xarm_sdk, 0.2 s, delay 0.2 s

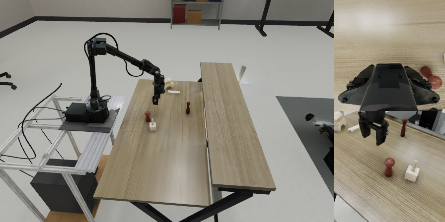R 276 87 70, -2 -1 -100, -5 -100 1, 46. Camera 399 -737 671, -7 77 -63, 100 8 -1
arm.set_servo_cartesian([275.7, 87.3, 70.0, 179.6, 1.3, -2.7])
arm.set_gripper_position(759)

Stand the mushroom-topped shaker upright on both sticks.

arm.set_servo_cartesian([255.7, 39.2, 82.7, 180.1, 0.8, -3.7])
arm.set_gripper_position(777)
